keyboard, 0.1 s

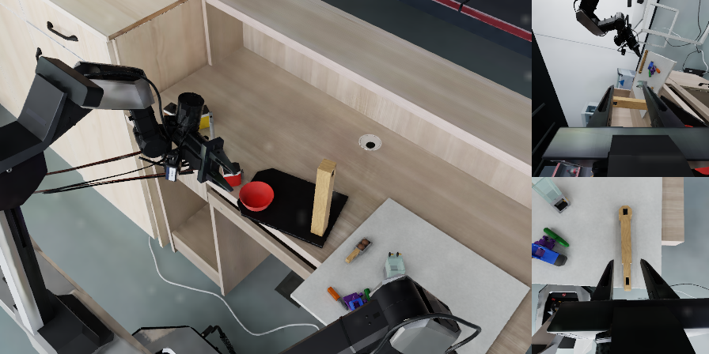R 304 1009 411, 45 70 55, 78 0 -63, 41. L -75 854 739, 65 4 -76, -18 98 -11, 45. Camera 1073, 0 75 66, 100 0 0

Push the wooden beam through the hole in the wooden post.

R> x1 L> d1 f3 s2 x1
